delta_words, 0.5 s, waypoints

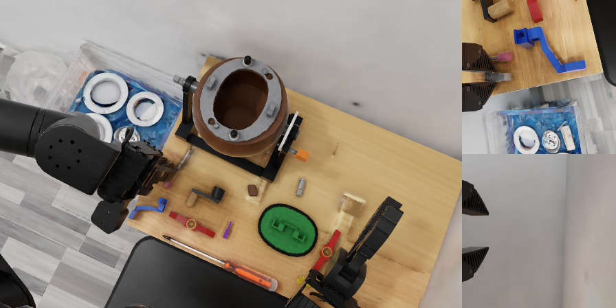R 272 684 64, 46 -50 74, 35 86 36, 44. L -145 867 174, 19 95 25, -81 0 59, 14. Camera 884, 0 97 23, 100 0 0

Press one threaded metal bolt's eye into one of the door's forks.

R open 1 L right 31 up 32 near 28 tipaway 1 ccw 1 tipright 2 close 14
